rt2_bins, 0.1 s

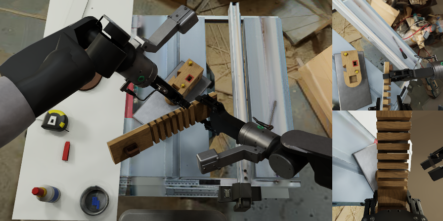R 444 -57 125, 58 63 -52, 57 14 81, 60. L 443 5 204, -5 -51 -86, -70 -60 39, 38. Camera 172 32 909, 33 0 -95, 1 -100 0

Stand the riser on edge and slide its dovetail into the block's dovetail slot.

0 130 126 128 130 126 128 185 128 128 128 128 128 128 121
